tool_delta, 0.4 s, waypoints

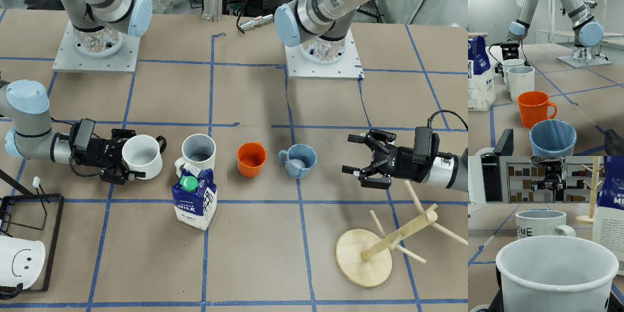R -175 748 414, 99 14 -5, -5 0 -100, 85. L 300 654 396, -92 22 31, 32 0 95, 87. Camera 791, 5 86 50, 100 -6 0

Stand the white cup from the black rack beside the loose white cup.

R498500500500501500464 L499500501500501500501
